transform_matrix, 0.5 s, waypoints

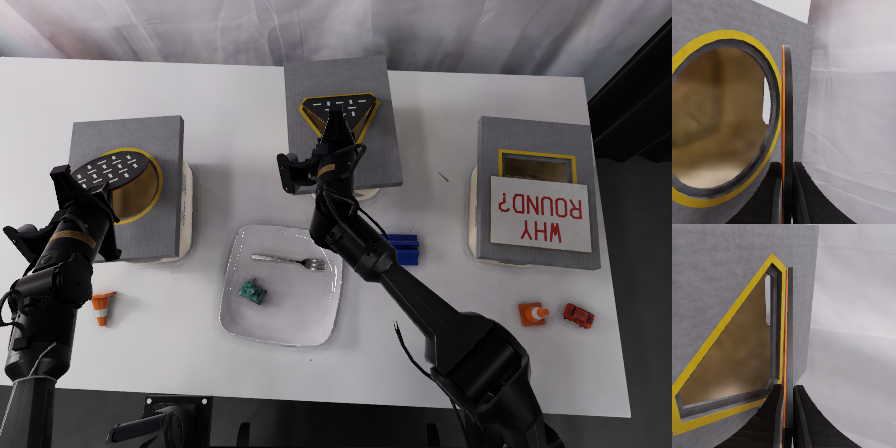R 511 15 217, 89 -1 -46, 46 5 89, 5. L 373 392 241, 80 21 -57, 55 13 82, 5. Camera 148 3 859, 29 2 -96, 4 -100 -1
right matrix: -0.012 0.462 0.887 0.511 0.999 0.052 -0.013 0.015 -0.052 0.885 -0.462 0.217; gripper: 0.005
left matrix: -0.245 0.551 0.797 0.373 0.969 0.130 0.208 0.392 0.011 0.824 -0.566 0.241; gripper: 0.005

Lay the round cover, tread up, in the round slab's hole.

right matrix: -0.014 0.459 0.888 0.511 0.999 0.051 -0.010 0.015 -0.050 0.887 -0.459 0.217; gripper: 0.000
left matrix: -0.246 0.541 0.804 0.375 0.969 0.126 0.212 0.396 0.013 0.832 -0.555 0.239; gripper: 0.000
